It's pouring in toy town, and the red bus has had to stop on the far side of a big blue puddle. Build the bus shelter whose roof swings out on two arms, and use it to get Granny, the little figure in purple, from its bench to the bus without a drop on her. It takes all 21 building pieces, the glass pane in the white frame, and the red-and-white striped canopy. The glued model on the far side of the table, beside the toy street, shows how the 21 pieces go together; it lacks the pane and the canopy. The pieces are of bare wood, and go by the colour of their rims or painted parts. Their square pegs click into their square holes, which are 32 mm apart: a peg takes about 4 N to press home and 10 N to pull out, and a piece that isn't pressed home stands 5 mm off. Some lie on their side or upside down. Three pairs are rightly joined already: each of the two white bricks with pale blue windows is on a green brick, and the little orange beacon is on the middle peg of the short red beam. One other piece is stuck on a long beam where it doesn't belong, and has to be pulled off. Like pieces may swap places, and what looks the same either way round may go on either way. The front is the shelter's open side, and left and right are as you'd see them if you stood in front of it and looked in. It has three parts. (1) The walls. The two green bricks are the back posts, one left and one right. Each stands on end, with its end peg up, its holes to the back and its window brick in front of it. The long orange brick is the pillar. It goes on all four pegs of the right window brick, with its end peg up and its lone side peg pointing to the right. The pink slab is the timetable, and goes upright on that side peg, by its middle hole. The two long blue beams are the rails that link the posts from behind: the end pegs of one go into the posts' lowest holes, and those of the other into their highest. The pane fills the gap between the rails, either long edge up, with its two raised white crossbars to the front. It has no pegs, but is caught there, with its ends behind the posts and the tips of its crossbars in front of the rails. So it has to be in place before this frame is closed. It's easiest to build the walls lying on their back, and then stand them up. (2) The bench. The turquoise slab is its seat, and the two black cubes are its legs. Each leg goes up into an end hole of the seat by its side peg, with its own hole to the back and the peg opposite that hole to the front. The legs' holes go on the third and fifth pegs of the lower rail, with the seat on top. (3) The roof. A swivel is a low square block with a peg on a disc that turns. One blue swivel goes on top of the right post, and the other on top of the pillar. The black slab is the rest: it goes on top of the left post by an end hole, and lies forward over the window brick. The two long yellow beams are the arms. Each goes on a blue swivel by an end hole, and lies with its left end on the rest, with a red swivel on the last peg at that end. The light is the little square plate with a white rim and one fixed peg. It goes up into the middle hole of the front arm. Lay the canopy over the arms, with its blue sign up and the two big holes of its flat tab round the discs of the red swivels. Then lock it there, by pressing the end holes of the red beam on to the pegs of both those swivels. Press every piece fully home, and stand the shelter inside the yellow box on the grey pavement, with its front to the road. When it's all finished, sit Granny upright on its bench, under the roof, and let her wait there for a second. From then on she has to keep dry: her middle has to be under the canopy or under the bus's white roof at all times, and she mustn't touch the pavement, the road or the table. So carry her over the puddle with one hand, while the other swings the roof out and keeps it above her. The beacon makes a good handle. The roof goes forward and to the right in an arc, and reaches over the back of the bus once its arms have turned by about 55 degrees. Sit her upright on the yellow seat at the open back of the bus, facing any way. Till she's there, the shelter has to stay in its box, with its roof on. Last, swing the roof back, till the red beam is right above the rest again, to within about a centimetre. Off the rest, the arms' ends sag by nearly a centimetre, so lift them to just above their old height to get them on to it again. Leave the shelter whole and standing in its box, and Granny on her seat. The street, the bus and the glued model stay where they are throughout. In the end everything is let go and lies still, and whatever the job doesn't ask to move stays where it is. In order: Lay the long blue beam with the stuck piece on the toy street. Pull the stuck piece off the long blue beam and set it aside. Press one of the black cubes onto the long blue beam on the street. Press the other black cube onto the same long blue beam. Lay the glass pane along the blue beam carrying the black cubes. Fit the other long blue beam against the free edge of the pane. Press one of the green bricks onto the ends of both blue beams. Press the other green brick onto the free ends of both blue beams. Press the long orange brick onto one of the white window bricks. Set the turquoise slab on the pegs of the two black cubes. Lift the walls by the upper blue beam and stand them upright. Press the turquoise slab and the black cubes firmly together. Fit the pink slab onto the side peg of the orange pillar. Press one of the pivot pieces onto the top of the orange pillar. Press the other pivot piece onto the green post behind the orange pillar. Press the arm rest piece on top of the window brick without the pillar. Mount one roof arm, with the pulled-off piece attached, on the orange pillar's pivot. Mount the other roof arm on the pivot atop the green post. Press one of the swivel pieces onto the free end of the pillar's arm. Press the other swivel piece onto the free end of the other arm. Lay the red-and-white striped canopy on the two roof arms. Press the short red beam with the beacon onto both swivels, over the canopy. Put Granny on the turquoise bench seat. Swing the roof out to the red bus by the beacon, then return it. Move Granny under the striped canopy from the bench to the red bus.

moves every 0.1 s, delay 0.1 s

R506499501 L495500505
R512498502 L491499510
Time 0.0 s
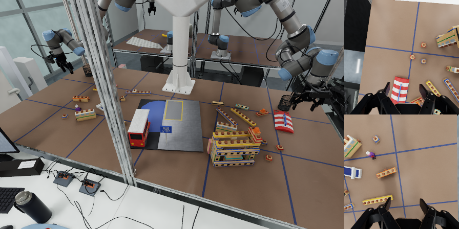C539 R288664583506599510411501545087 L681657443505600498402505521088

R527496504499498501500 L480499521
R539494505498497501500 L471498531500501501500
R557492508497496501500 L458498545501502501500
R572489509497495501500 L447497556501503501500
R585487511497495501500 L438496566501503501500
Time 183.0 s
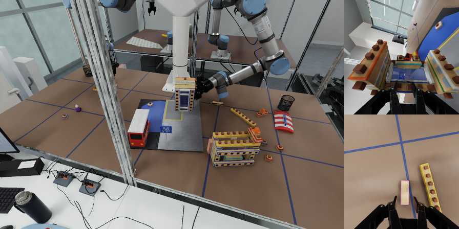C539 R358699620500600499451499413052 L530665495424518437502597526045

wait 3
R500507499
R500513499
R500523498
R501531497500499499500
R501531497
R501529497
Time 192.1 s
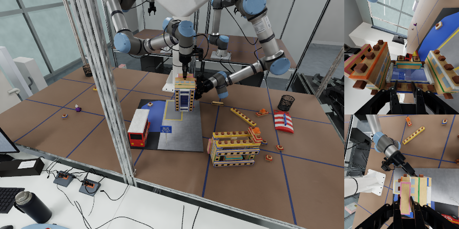C539 R519631504503596527494528404031 L530665495424518438502597526045

R497502500
R497502499
R498502499
R498501499
hold
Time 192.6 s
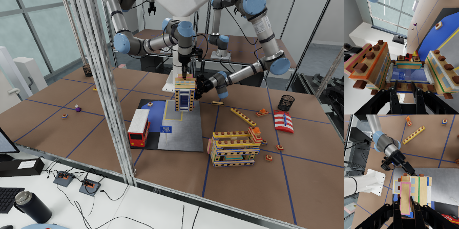C539 R518632504504596527494527404031 L530665495424518438502597526045

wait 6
R500501501
R500501501499499500490
R500502501
R500502501
R501503501
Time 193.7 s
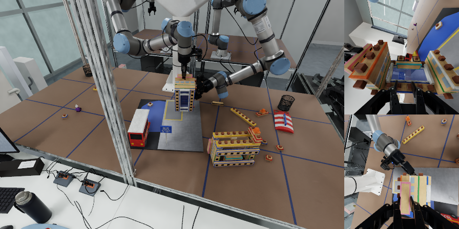C539 R518632504503596526494526404031 L530665495424518438502597526045

R502502502
R501502502
R501502502
R501502502
R501503501
R501502501
R501502501
R500502501
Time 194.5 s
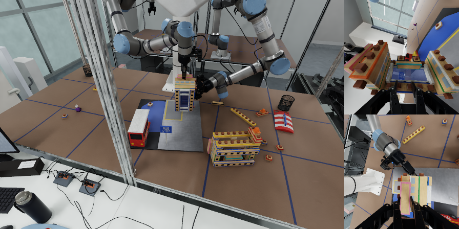C539 R518633504503597526495526404031 L530665495424518438502597526045

R500502500
R500502500
R500502500
R500502500
R500503501
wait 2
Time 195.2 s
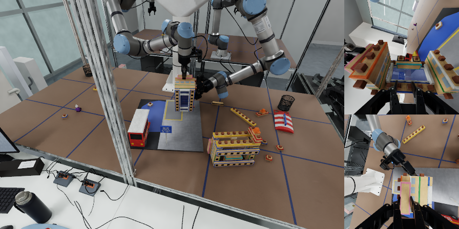C539 R518634504503596526495526404031 L530665495424518438502597526045

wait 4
R500501500
hold
R500502500
R500503500
R500503501
R500503501
R500504501
R500504501
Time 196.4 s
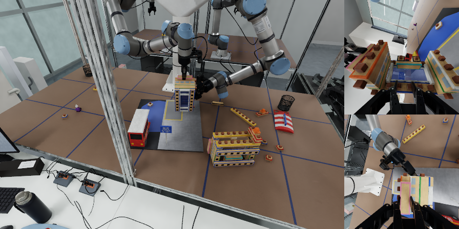C539 R518635505503596526495526404031 L530665495424518438502597526045

R500504501
R500504501
R500504501
R500504501
R500504500
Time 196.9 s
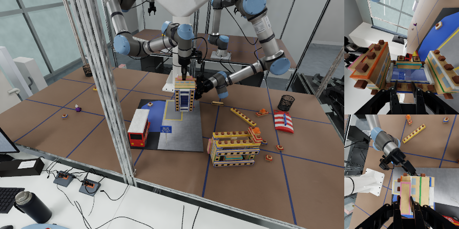C539 R518636505503596526495526404031 L530665495424518438502597526045

R500504500
R500504500
R500505501
R500500500
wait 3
R500500500500500500514
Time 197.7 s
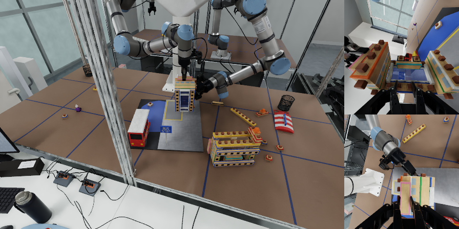C539 R518637505503597526495526404031 L530665495424518437502597526045

R500500500500500500512
R500500500500500500512
R500500500500500500512
R500500500500500500511
hold
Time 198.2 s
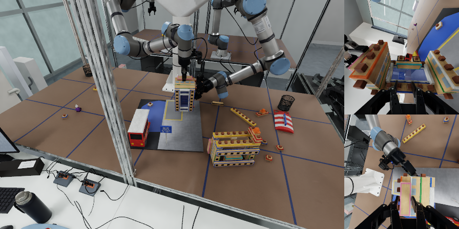C539 R518637505503597526495526404044 L530665495424518438502597526045

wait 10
R500493498
R499487496
R498477494 L499501500502498497490
R497467491 L498501500504496494490
R491470494 L497502500507492489490
R485475497 L495503501511488484490
R472489504498500500500 L494504501514485479490
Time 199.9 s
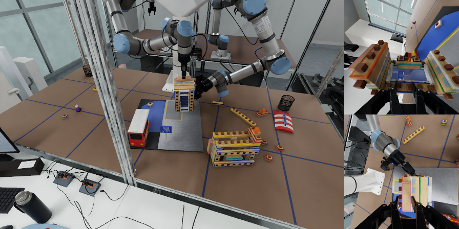C539 R517631504503596526495526404043 L529665495427523436505596529045

R463500510497500500500 L493504501516482476490
R445515518496500500500 L493501501517481474490
R432525524495500501500 L494498500517480473490
R420532529495500501500 L494496499518480473490
R413536533494500501500 L494494499518479473490
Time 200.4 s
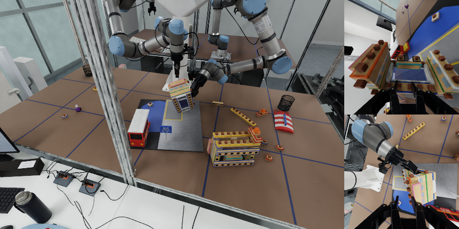C539 R505632508503597523495523403043 L526667495448550431522586546045

R408539535494500501500 L493495498518479472490
R406540536494500501500 L493496498518479472490
R405540536494500501500 L492498497518479472490
R405540536494500501500 L492499497518479472490
R405539536494500501500 L491501497518479473490
